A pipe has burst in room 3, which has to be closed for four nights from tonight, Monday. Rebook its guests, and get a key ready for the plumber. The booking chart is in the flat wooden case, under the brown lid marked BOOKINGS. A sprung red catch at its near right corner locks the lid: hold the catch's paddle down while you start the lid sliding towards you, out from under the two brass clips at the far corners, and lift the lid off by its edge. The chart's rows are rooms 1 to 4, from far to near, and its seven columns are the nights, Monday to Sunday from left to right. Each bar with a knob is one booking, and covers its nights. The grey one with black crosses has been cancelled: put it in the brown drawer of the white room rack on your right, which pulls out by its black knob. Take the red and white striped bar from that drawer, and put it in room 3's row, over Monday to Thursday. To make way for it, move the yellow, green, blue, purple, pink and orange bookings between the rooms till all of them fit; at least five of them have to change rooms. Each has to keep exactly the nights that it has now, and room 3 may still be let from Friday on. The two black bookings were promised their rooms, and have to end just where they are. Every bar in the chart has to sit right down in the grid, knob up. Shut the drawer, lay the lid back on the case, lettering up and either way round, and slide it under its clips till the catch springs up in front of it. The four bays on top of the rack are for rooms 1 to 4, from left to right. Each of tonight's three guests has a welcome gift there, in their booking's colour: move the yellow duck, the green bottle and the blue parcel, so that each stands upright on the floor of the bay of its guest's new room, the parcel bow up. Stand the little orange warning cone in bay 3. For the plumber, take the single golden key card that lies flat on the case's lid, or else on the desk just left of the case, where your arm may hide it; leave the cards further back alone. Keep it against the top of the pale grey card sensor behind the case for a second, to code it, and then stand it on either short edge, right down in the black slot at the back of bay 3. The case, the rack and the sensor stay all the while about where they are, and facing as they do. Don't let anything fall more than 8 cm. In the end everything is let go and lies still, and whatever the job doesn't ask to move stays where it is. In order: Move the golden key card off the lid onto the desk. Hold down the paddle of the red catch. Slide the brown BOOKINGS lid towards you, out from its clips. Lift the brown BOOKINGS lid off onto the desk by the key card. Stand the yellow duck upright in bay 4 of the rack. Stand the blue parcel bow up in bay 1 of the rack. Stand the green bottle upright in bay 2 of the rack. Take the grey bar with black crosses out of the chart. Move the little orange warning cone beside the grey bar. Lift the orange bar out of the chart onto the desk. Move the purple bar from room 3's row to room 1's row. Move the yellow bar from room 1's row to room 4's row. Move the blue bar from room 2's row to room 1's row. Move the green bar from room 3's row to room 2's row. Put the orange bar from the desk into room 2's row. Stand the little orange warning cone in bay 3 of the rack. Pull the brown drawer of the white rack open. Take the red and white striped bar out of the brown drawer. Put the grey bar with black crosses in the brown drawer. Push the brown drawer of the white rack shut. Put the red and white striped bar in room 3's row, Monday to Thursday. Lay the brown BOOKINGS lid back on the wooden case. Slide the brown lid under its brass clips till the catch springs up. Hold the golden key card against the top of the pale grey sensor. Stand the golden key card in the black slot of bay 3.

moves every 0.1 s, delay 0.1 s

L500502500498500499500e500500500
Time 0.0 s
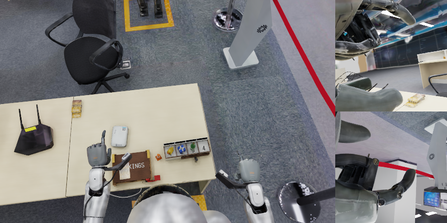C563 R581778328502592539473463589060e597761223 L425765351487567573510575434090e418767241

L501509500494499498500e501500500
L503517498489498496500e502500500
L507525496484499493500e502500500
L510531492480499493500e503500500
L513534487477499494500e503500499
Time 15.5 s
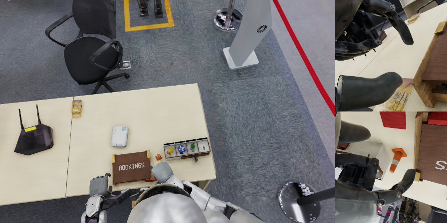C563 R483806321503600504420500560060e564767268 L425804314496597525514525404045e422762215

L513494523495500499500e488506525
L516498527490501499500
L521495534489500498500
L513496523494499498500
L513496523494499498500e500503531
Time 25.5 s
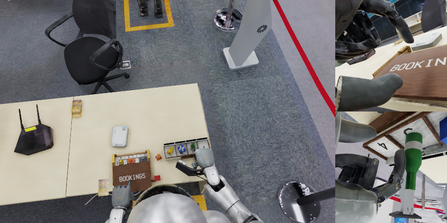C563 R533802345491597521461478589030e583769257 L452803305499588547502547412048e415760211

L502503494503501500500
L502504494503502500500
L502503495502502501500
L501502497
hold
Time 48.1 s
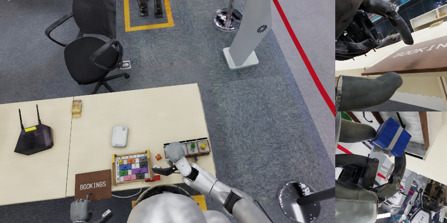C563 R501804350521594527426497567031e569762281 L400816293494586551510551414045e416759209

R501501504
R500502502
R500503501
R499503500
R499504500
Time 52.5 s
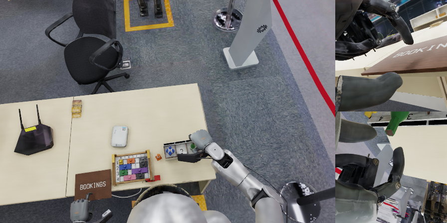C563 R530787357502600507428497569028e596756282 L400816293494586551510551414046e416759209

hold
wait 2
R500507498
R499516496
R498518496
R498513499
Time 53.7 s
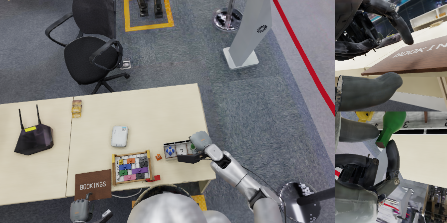C563 R530793358502600507429497570012e594757282 L400816293494586551510551414046e416759209

hold
hold
hold
R493487498
R486475497
R475476496
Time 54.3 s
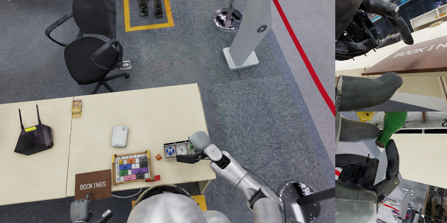C563 R528790357503600506429498570011e594757282 L400816293494586551510551414046e416759209

R472487496
R473493495
R482501497
R489509498
R493512499
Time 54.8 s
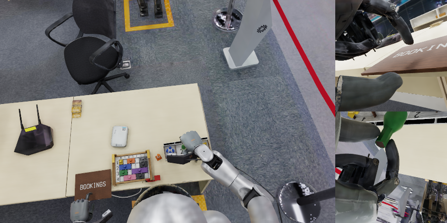C563 R518786355503600507429497570011e588758284 L400816293494586551510551414046e416759209

R494510498
R495507498
R496506499
R496505499
R497503500
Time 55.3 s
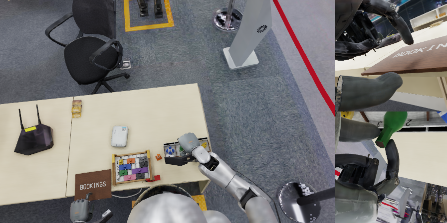C563 R515791355503600507429497570010e585759283 L400816293494586551510551414046e416759209

R499503500
R500504500
R500504500
R500505500
R499503500e497503496
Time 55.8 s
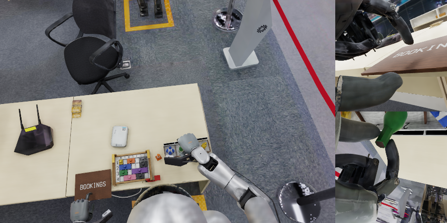C563 R515792355502600507429497570010e584759283 L400816293494586551510551414046e416759209

Re497503496
R499502498
R500501498
R500501498
hold
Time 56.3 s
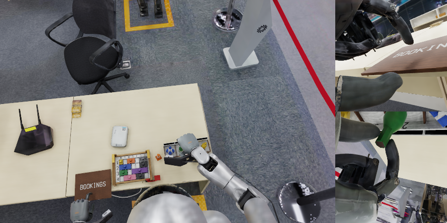C563 R515793355502600508429496570010e583760282 L400816293494586551510551414046e416759208

hold
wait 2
R501501500500500500514 L501485501
R501501500500500500514 L503470502
R501500501500500500507 L503464501
R500499501 L502477500
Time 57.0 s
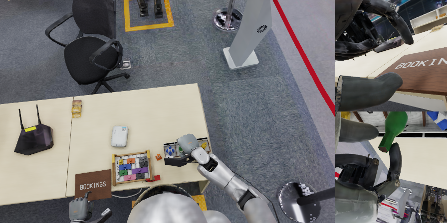C563 R515793354502600507428497570019e583760282 L401809294495586550510551414046e416757205

R501495500 L511486509499504502500
R501492498 L521489518496508503500
R501491497 L524487522497509502500
R506490496501503501505 L524492524497509502491
R510488495502506502505 L526498525497509503491e486506516
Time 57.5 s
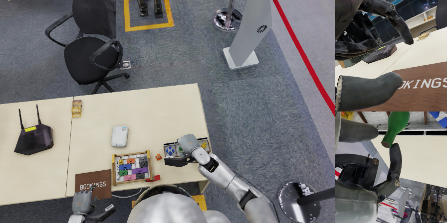C563 R515790353502600507429496570020e585760281 L409802301497589546499546411046e415756204

R512489493502506503500 L527499526497509503500e484506519
R508493494501504502500 L520499517497507502500
R512502494502506503510e501509480 L519498518498507501491
R517507492503510505510e499512471 L524501522497508502491
R515514485502510506505 L527500526497509502500
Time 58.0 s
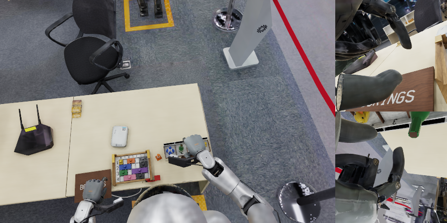C563 R522787352499599512438490578028e588763275 L421802311499591540485540410034e410759212

R510510489501506504500 L519500518498506501500e483503520
R511509491501507503500 L519500518498506502500e480501523
R515509493503510504500e493509473 L524502521496509503500
R516513490503510505500e490509468 L527499526496510502500
R506512488501506504500 L518499518498506502500
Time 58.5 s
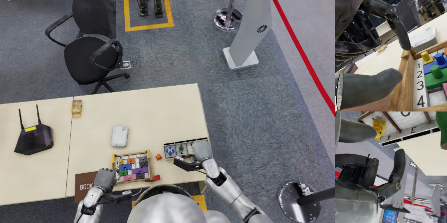C563 R530791348494598518453481586030e587767263 L433803321501594534471533410032e405762225

R505518492500504503500 L519499518498506502500e491501527
R507524496501504502500 L525502521496508502500e490500535
R509529494500504501500 L526500526497510503500
R505519496500503502500e491503491 L518499518498507502500
R501507498e492502493 L519499519498506502500
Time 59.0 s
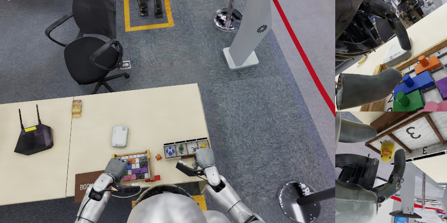C563 R534802345492598520461478589030e585768257 L444804331502596528458526413032e404763241

R497501498 L524501522496508502500e501497537
L526499524496509501500e501494541
L517499519498506503500
L515502514499505502500
L513506511498504501500
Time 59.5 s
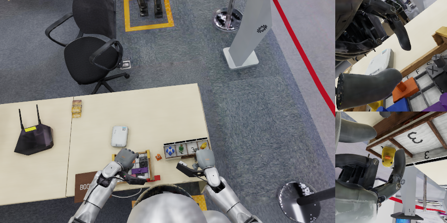C563 R534803344491598520462478590030e583769255 L454805340501597522447520418032e406762256

L511505510498503501500
L510504509499503501500e500494517
L508503507e498494515
L504503506500502501500
L504502504
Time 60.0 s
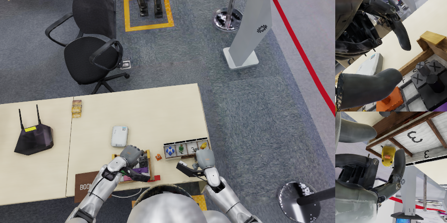C563 R534803344491597520462478590030e583769255 L459807344501598520442517420032e408760264

L505501504499502500500
L505501504
L504501504
L504502503500502500500
L503501502
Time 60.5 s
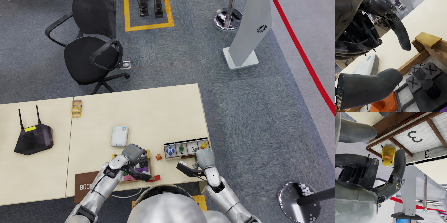C563 R534803344491597520462478590030e583769255 L461809346501598519440516421032e410759267

L502500502
hold
hold
hold
L503507499
L504516498
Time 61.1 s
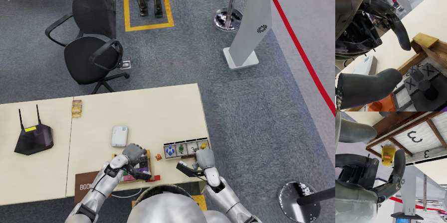C563 R534803344491597520462478590030e583769255 L462809346501598519440516422032e411759268

L503516498
L501511500
L501505502500500500489
L502502501500500500489
L501500501500500500485
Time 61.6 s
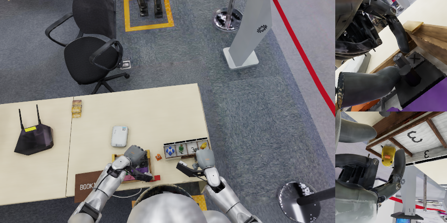C563 R534803344491597520462478590030e583769255 L463815346501598519440516422024e413759269

L500500501500500500489e496498503
Le496498503
hold
hold
hold
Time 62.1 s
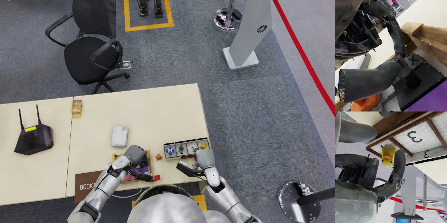C563 R534803344491597520462478590030e583769255 L463815346501598519439516422011e412759269

L500479499
L500457499
L511454497501503500500
L523464491501506500500
L530486488501508499500
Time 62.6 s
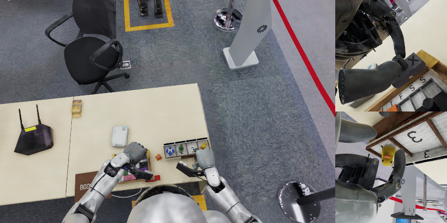C563 R534803344491597520462478590030e583769255 L466801345501598518437515423011e409758268

L531503488501508499500
L531511487500508500500
L531512488500508500500
L531513488500508500500
L529512489500508500500
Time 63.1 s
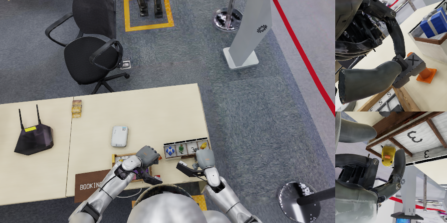C563 R534803344491597520462478590030e583769255 L481803338505598518427516433011e415759269

L517506494500505500500
L509510497500503500500
L507515498
L507516497500502501500e505497507
L506512498e503496508
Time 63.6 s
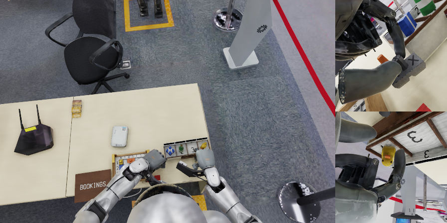C563 R534803344491597520462478590030e583769255 L489809335506598518423516438011e420759271

L504510499
L504508499500501500500
L503506499
L503505500
L502503500
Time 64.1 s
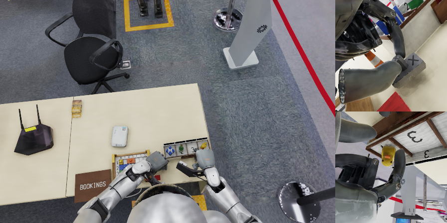C563 R534803344491597520462478590030e583769255 L491814334506598517422515440011e423759273

L501503500
L500505500
L500505500
L500502501
hold
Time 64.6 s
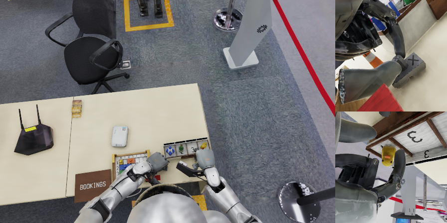C563 R534803344491597520462478590030e583769255 L491816334506598517422515440011e424759273

hold
hold
L500500500500501500516
L500500500500501500516
L500500500500500500508
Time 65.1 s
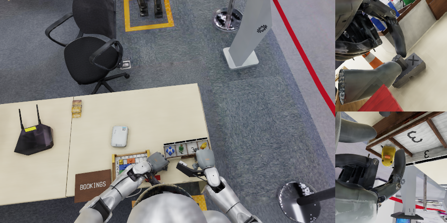C563 R534803344491597520462478590030e583769255 L491816334506598517421515440016e424758273

hold
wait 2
L499495499
L498490499
L496479504500498500500
L494469510499495501500
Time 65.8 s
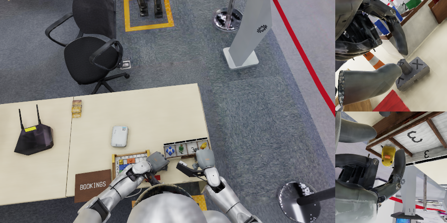C563 R534803344491597520462478590030e583769255 L491813334506598517421515440019e422758273

L493476515498489501500
L492487518498485502500
L492495517497485502505
L493497515498488502505
L493499513498490502500
